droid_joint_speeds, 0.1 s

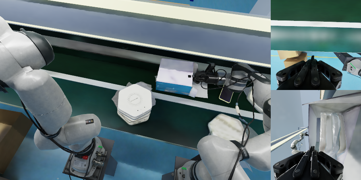R joints -55 79 51 -84 25 96 -38, 586 -216 117, -18 98 2, -1 2 -100, 5. L joints 30 14 32 -100 1 107 59, 277 832 305, -17 -1 -99, 3 -100 1, 0. Camera -116 1 1003, 50 12 -86, 23 -97 0

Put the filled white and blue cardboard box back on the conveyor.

[0.02, 0.00, -0.01, 0.02, 0.02, -0.02, -0.01, 0.68, 0.00, 0.00, 0.00, 0.00, 0.00, 0.00, 0.00, 1.00]
